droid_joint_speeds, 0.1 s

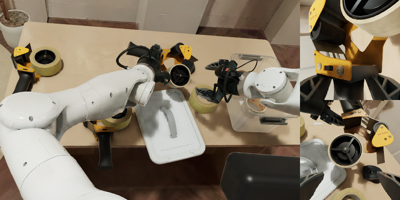R joints 27 -49 -55 -99 76 1 1, 546 -91 190, 57 52 -64, 82 -40 40, 85. L joints 21 -53 5 -83 9 27 -1, 648 68 170, 88 -31 -37, -33 18 -93, 45. Camera -33 203 853, 57 -14 -81, 0 -99 17

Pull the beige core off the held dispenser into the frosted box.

[-0.09, -0.04, 0.03, 0.00, -0.03, -0.06, -0.13, 0.00, 0.00, 0.00, 0.00, 0.00, 0.00, 0.00, 0.00, 1.00]
